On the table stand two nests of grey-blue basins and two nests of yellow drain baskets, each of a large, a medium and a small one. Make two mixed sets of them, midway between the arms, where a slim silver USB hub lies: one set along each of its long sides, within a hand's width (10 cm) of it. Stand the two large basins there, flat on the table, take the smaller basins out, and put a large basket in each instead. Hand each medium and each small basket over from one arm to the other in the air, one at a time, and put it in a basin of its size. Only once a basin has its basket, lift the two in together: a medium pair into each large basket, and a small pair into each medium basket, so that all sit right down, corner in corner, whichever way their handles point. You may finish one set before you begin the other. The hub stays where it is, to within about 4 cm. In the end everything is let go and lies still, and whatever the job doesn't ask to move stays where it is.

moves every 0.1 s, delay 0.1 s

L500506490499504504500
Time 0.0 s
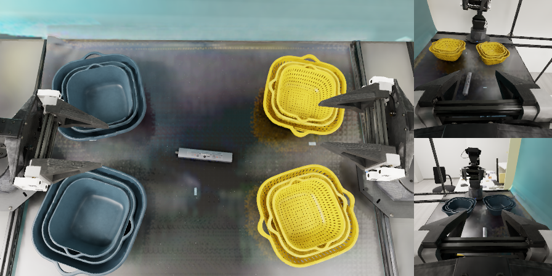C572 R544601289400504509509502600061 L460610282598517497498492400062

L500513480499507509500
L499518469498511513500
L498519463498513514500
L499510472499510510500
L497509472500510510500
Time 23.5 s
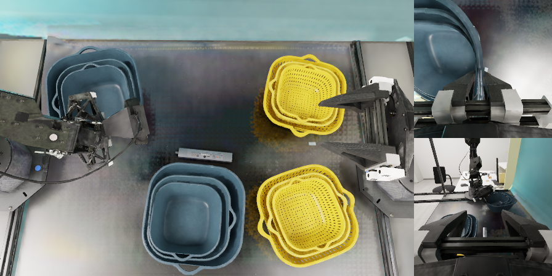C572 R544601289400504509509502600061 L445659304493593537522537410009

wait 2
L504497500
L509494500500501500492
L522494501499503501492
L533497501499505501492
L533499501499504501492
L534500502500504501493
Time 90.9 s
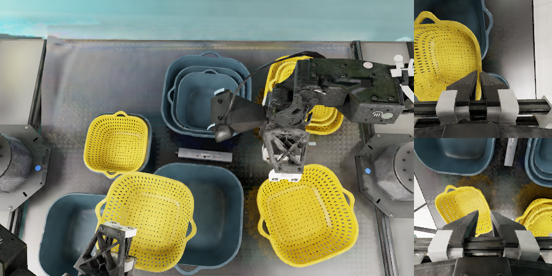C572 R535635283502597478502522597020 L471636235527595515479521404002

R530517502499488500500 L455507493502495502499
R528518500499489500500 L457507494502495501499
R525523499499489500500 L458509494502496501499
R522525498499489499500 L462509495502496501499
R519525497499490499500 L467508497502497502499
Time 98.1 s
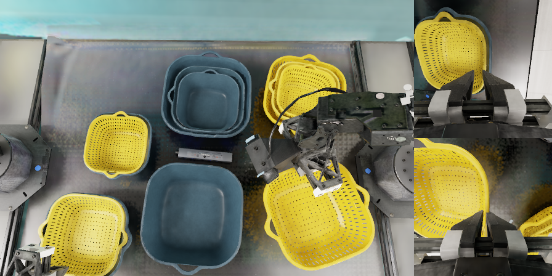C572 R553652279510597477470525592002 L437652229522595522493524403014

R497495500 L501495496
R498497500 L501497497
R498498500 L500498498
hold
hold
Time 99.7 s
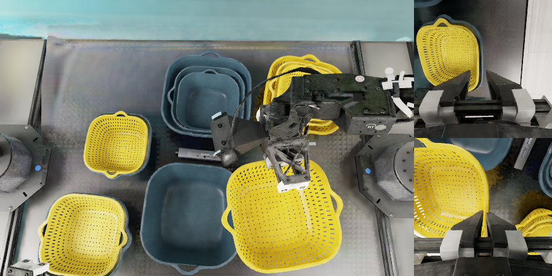C572 R534639279505597477487524596002 L438648223524594525493527404028

R467501499499507500499 L501504500
R466501499499507500499 L501505500
R462501499499508500499 L501506501
R469502499500507500499 L501506502
R470502499500506500499 L501507502
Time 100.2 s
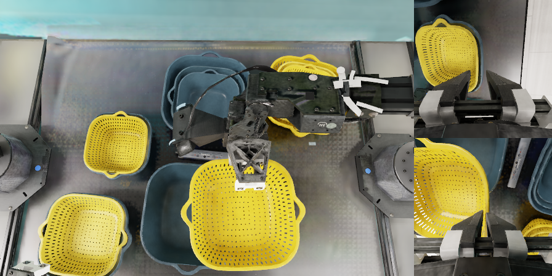C572 R518639279502597476499524597002 L439649223524594525493528404028

R471502499499506500499 L501508503
R472502499499506500499 L500509505
R476502500500505500499 L500509505
R480502499500504500499 L500508506503499501500
R484502500 L499507506503499501500
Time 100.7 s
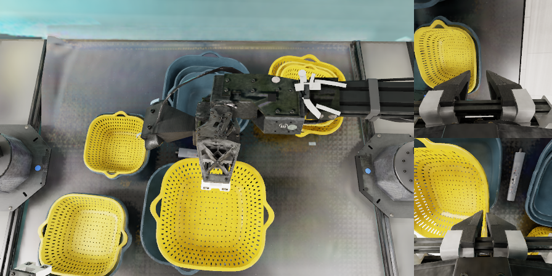C572 R507640279501597476508524597002 L439650222524594524493527404028

R487502500500502500499 L500506506
R489501501500502500499 L500506505
R490500500500502501499 L500506505
R492502500500502501499 L499505505
R492503500500502501499 L500503504
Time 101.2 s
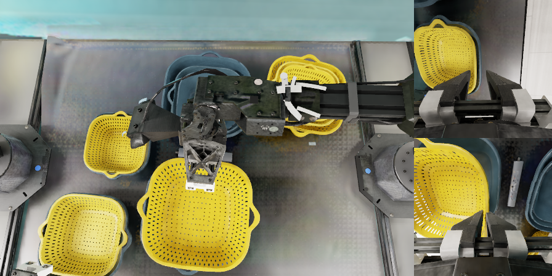C572 R502641279500597476512524596002 L439651223524594525492528404028

R493503501 L500502502
R495502500
R497500500
R497499500
R498498500
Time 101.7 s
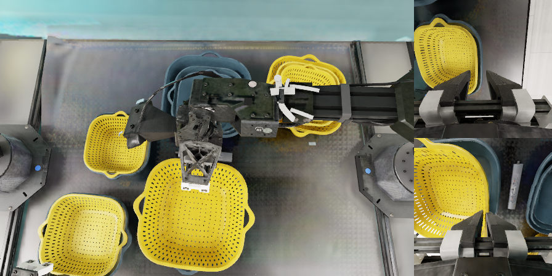C572 R500643279500597476513524596002 L439651224524594526493529404028

R498498500
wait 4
R498509501 L500501501500501499500
R497520501499499500499 L499504502
R498530501499497499499 L499511504
R501533502499497498499 L500514504
R502529503499498498499 L501515504
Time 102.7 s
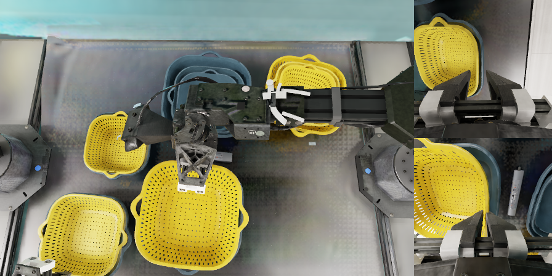C572 R498648279498597476511525596002 L439654225524593526493529405028

R503523503 L501515505
R503519503 L500515505
R503515503 L500514505
R504513503 L500512504
R504511503 L500510503
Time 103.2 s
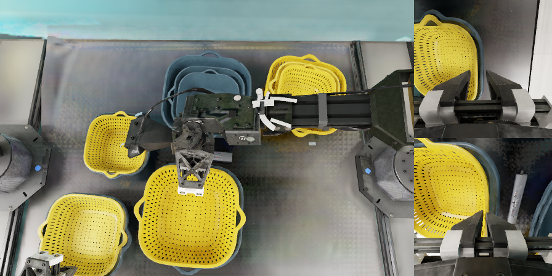C572 R498656279499597475510525596002 L439660226525593526493529404028

R504510503 L500509502
R504510503 L500505502
R505511503 L500502502
R504511503
R505508503
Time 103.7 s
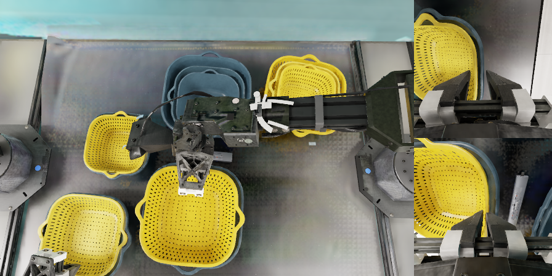C572 R497659279499597475510525596002 L439662227525593526493529404028

R504505503
R504504503
R504504503
R504504503
R504503503
R503502503
R502502502
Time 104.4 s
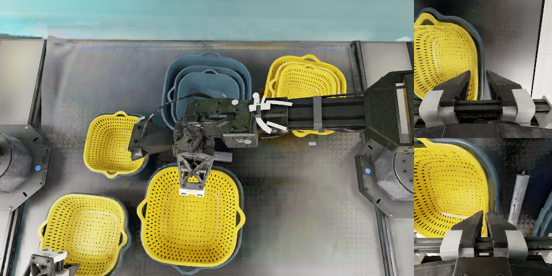C572 R498660279500597475510525596002 L439662227524593526493529405028

R501501502
hold
R501500499500500500514 L499501499500501500472
R501501497500499500513 L500501497500501500473
R500500497501499500509 L499501497500500500486
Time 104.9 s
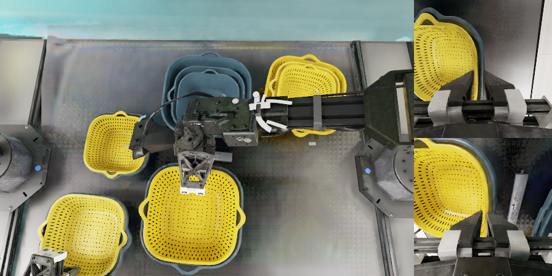C572 R499661279500597474510525596009 L439662227525593526493529404009

R500500497 L499501498
R500496499 L499501497
R500492500 L499501498
R500485501 L499501498
R498479503 L499501498
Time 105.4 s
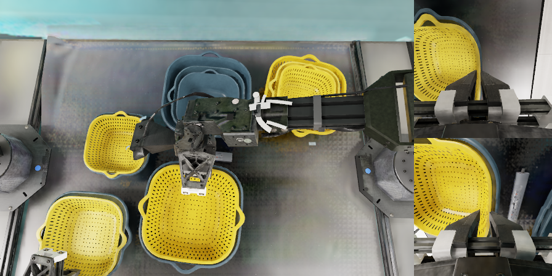C572 R499661279502597475510525596014 L439662227525593526493529405004

R497473503 L499489498
R496469504 L499478497
R495471503501501503500 L501472496
R496476503501501503500 L501473494
R496481502500501503500 L501478494
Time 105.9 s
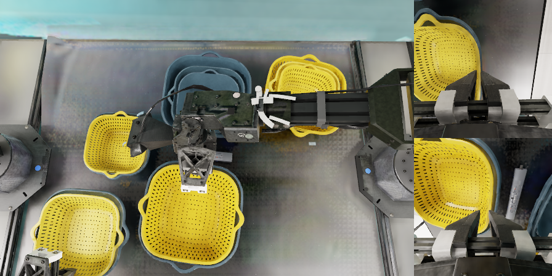C572 R500655280504597475509525596014 L439658228523593528493531405004

R496482502501501504500 L501481494
R496483501501501504500 L501483494498502498497
R496483501501501503500 L502484494498502498497
R496484501501501503500 L501485494
R496485501501500503500 L501485494
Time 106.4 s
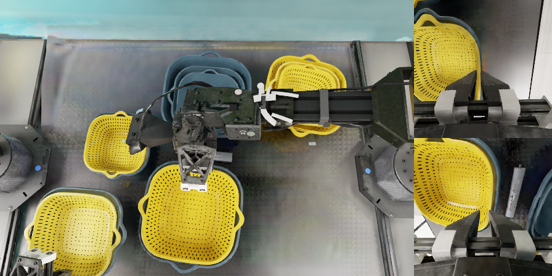C572 R500653280504597475510525596014 L439653228524593529493531405004

R496485500500500503500 L501486494
R496486500500500503500 L501489494
R496487501501501503500 L501492494
R496487501501501504500 L501492494
R496488501501501503500 L501492493
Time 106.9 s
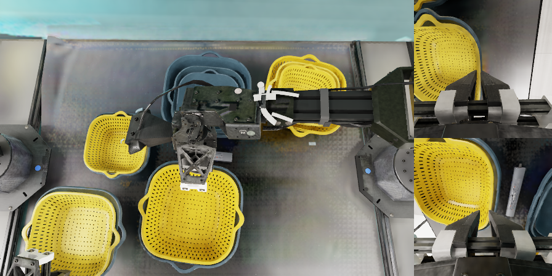C572 R500652280504597474510525596014 L439651228524593529493531405004

R496490501 L501493493
R498494500 L500495495
R499497500 L500497498
R500498499 L500498499
hold
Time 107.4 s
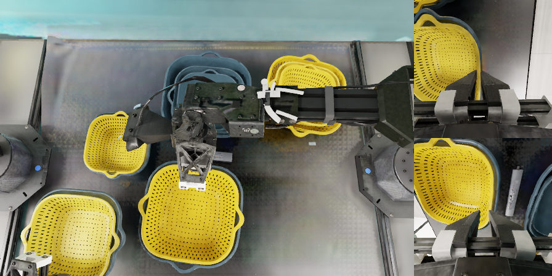C572 R499649280501597475510525596014 L439649227525593527493529405004

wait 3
R504497500 L502491500
R508492500 L504481501
R520488500 L515474503
R531488500 L524472505
R527491500 L524479506
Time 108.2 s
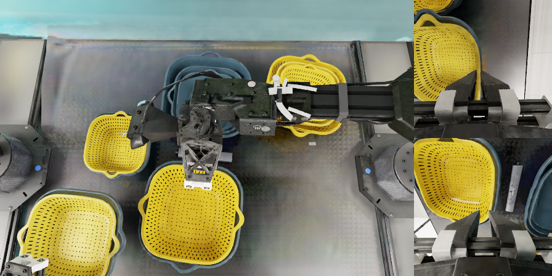C572 R502645280500597475510525596014 L441642226526593526490529405004

R527494501 L529485508499497500497
R531495502 L535488507
R530495502 L535491508
R532495503 L537496508
R536495502 L539499508
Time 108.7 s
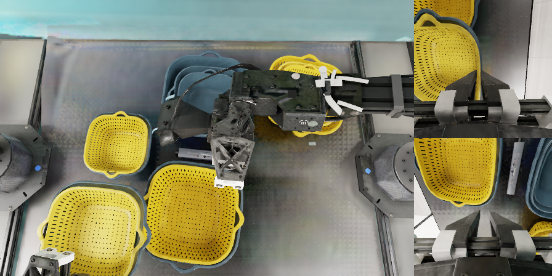C572 R514639280499597476510524597014 L454635229525593525492528404004

R533496502 L537501508
R535496501 L539501508
R538497501 L541502508
R535498502 L538502507
R536499501 L539503509500497499497
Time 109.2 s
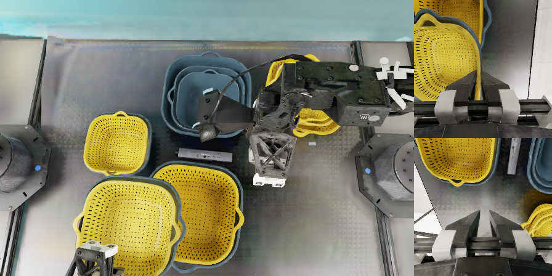C572 R529633280498597476510524597014 L470635232525593526492528405004

R539498501499499497500 L541503508
R535499501499499497500 L538503509
R534501501499500497500 L534503508
R531503501499500497500 L530503507
R529504501499500496500 L526503506
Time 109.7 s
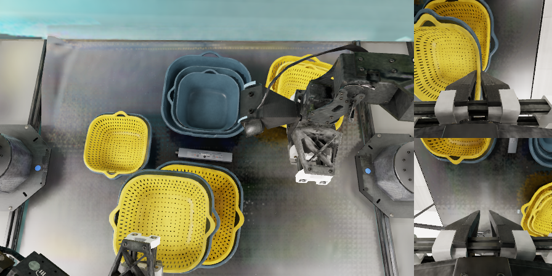C572 R543628281497597476509524597014 L485635234525593526493528404004

R522506500499499496500 L520503505
R518507500499499496500 L517502505
R515509501499500496500 L515503504
R514509501499500496500 L513503505
R512509501499500496500 L511503505
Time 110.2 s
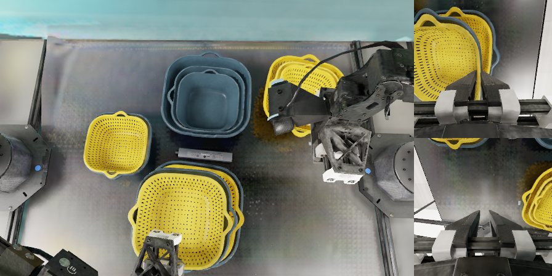C572 R552626281497597476509524597014 L492636235525593526493529404004

R511509500499499496500 L511502504
R509510500499499496500 L509503504
R509512500499500496500 L509504504
R509513501499500496500 L509505505
R506513501499500496500 L507505504
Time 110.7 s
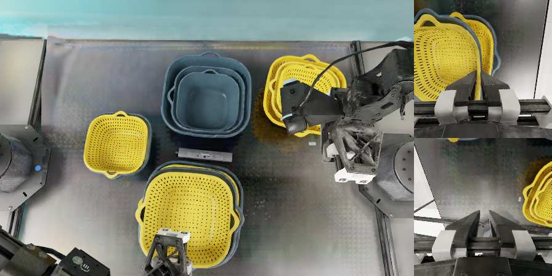C572 R556626281497597476509524597014 L495637236525593526493529404004

R504512501499499496500 L506503503
R502512501499499496500 L504501503
R501511500499500496500 L503500502
R501511500499500496500 L503500502
R501511500499500496500 L503500502
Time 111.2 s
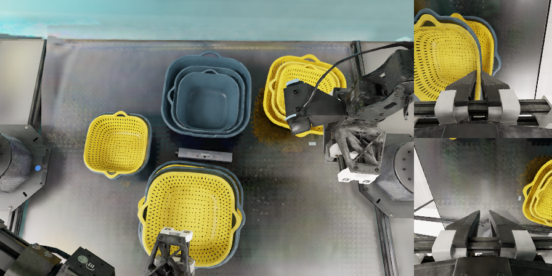C572 R557627281497597476509524597014 L496638236525593526493529404004

R500510500499500496500 L503500503
R500506500 L502500502
R500503500
hold
hold
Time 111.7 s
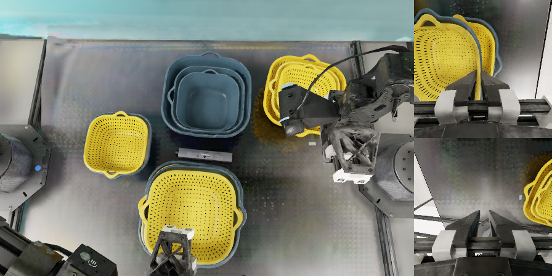C572 R557629281500597475509525596014 L496638237525593526494529404004

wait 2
L500510501499501500497
L500520503
L498530505498502502497
L497533506499501503497
L496530506499501503497
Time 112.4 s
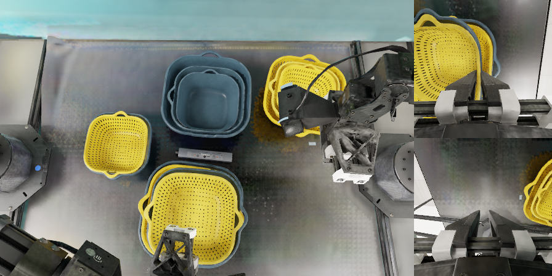C572 R557629281500597475510525596014 L497645237526594523492526404004

L496522505
L496519504
L496518503
L496517504
L496515504
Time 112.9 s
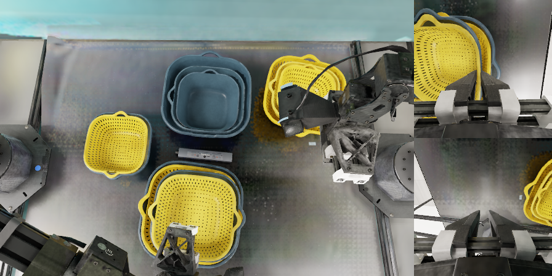C572 R557629281500597475510525596014 L497651237525594522491525404004

L496514504
L496513504
L496514504
L496512504
L496509504
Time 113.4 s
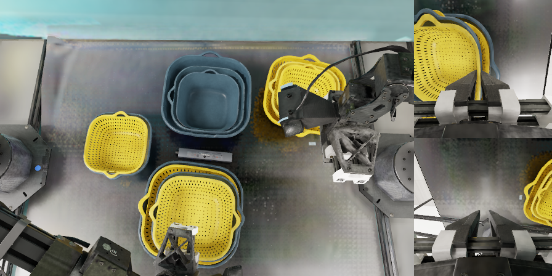C572 R557629281500597475510525596014 L497655237525594521490524404004

L496507504
L496506504
L496506505
L496505504
L496505504
L497504503
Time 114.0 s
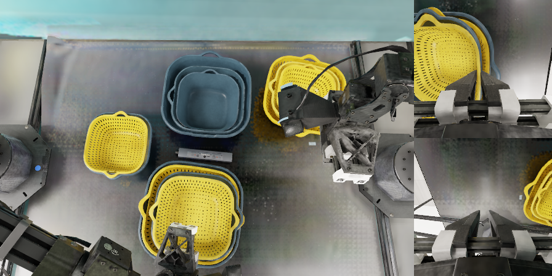C572 R557629281500597475510525596014 L497656237525594522491525404004

L498502502
hold
hold
hold
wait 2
L501499501500500499514
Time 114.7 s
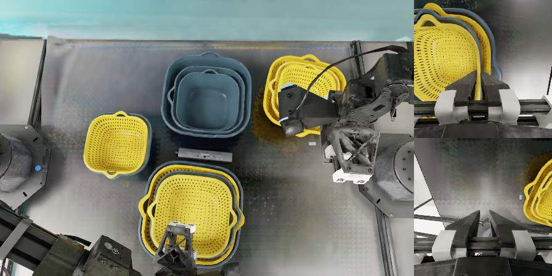C572 R557629281500597475510525596014 L496657238524594523491525404004

L501500502500500500511
L501499503500500500507
L500499502
L498493500
L496486498
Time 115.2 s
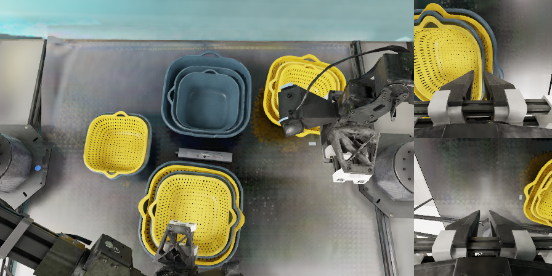C572 R557629281500597475510525596014 L496657238524594523491526404015

L493478497499499500500
L492470494498498499500
L485473502495492499500
L479478510493486500500
L473486519492482501500
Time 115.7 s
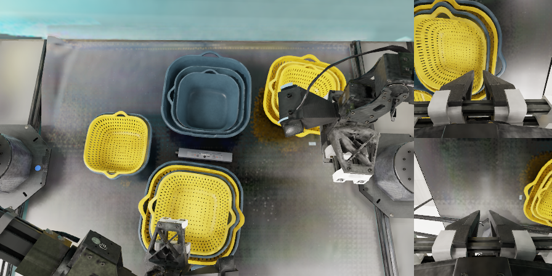C572 R557629281500597475510525596014 L492650240521595523498524403015

L471492526492480502500
L471495528492479502500
L470496527492480501500
L470497526492480501500
L471498526492480500500
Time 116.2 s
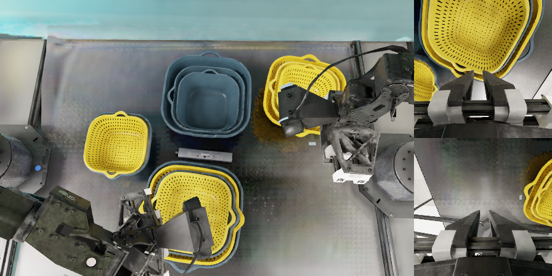C572 R557629281500597475510525596014 L480648252513598517528513405015

L471500527491480500500
L471501527491480500500
L471501527492480499500
L471502526492480499500
L471502526492480498500
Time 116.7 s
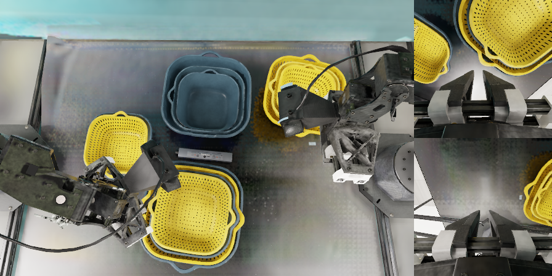C572 R557629281500597475510525596014 L467647265510599509557502418015

L471502526492480498500
L471503526492480498500
L472503526493480498500
L472504527493479497500
L472504527493479497500
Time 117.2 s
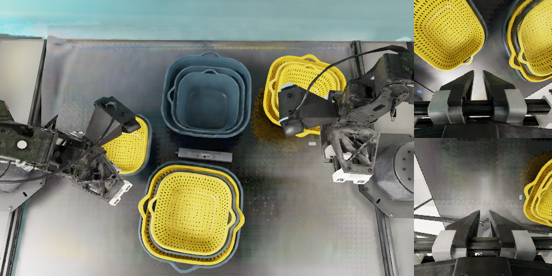C572 R557629281500597475509525596014 L454647278514599501579490440015

L471505526493480497500
L472505526493480496500
L473506525494480496500
L474506524495482497500
L483506514496489499500
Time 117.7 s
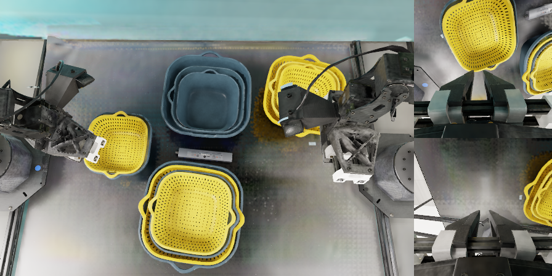C572 R557629281500597475509525596014 L442647291522597498593478469015

L486507512496490499500
L486507511496491499500
L487506512497491499500
L490508510497492499500
L492509507497494499500
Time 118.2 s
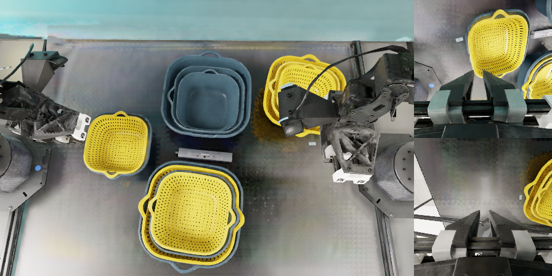C572 R557629281500597475509525596014 L436648298527596499595473486015

L494509506497494499500
L495508504498495500500
L498510501498498501500
L500511499
L502512498
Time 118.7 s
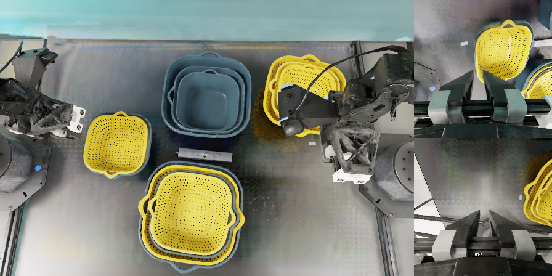C572 R557629281500597475509525596014 L433651300530595500595470493015

L501511498
L501508497
L500506497
L499506497
L500505497
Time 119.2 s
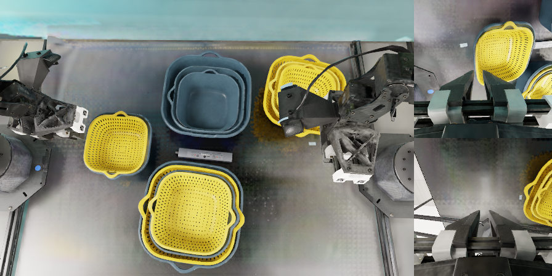C572 R557629281500597475509525596014 L434652301531595500595469494015

L500505497
L499504498
L500502499
hold
hold
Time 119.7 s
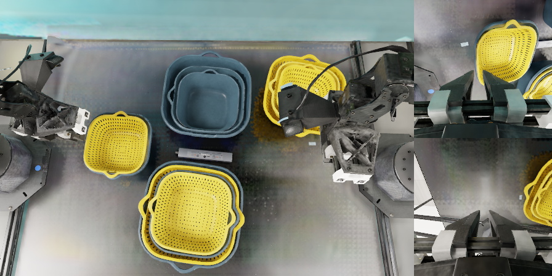C572 R557629281500597475509525596014 L434654300529596499595471494015

hold
hold
L500502499499499501514
L501504498497498502514
L503511498498498502508
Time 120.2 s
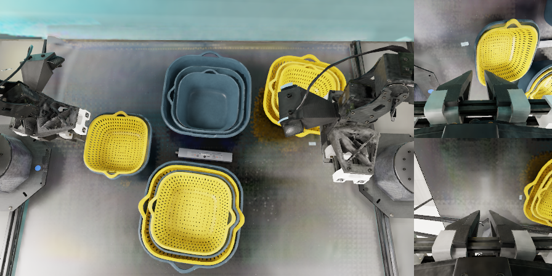C572 R557629281500597475509525596014 L434654300528596498596472494024

L504514499
L504513499
L503511500
L503509500
L503508500
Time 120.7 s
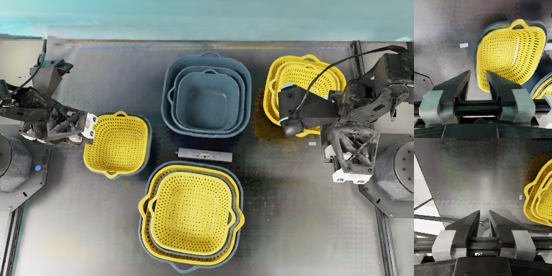C572 R557629281500597475509525596014 L435659299527596497596473495028

L502508500
L502508500
L502508500
L502505500
L500502500
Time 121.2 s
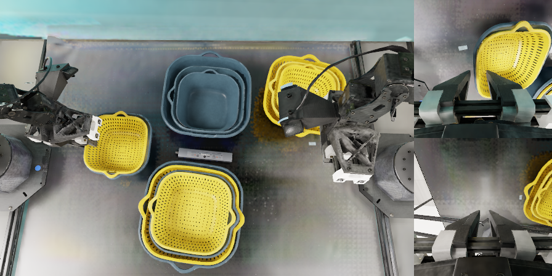C572 R557629281500597475509525596014 L436663299527596497596473496028

hold
hold
hold
L499500500500500499472
L498501500500500499472
L499500501500500499486
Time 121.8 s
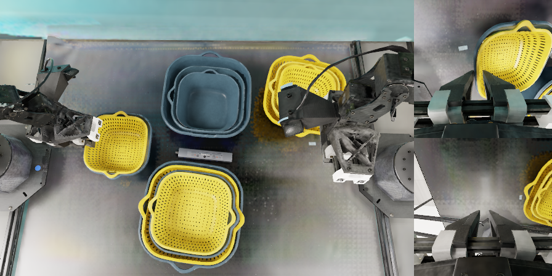C572 R557629281500597475509525596014 L436664299527596497596473495010

hold
hold
hold
hold
hold
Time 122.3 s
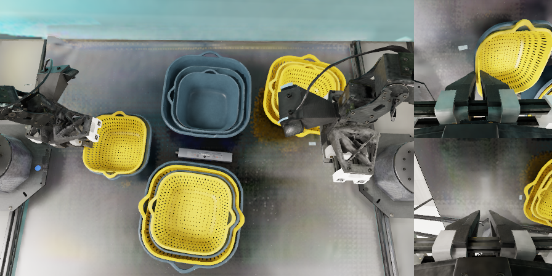C572 R557629281500597475509525596014 L436664299527596496596472495004

L500488501
L500476501
L502463501
L505455503
L505467503
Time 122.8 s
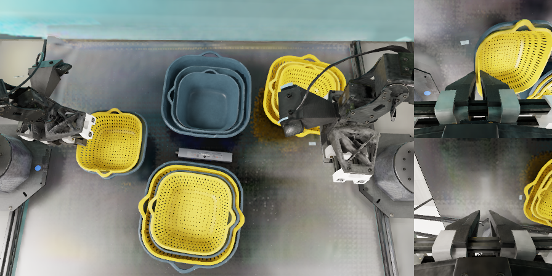C572 R557629281500597475509525596014 L435656298526596496596474495004

L504482503
L505492503
L506494503
L505494503
L506494503
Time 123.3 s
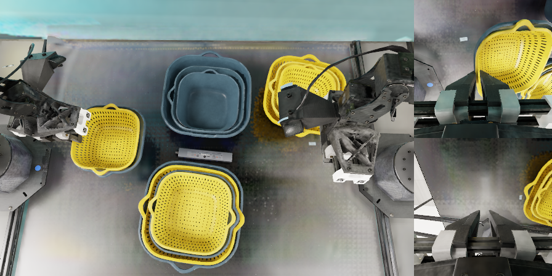C572 R557629281500597475509525596014 L435651299526596496596474495004

L504495502
L502498501
hold
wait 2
L502488499
L505476498
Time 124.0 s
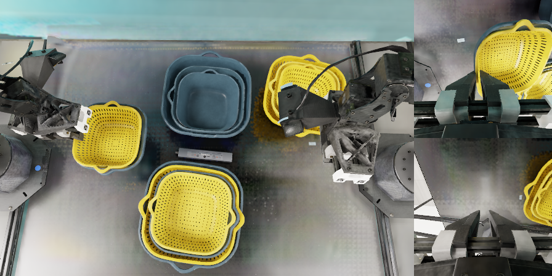C572 R557629281500597475509525596014 L436650299528596497596472495004

L518467493500501501497
L530465487
L537473482501504501497
L536483480501504501497
L533490481501503501497
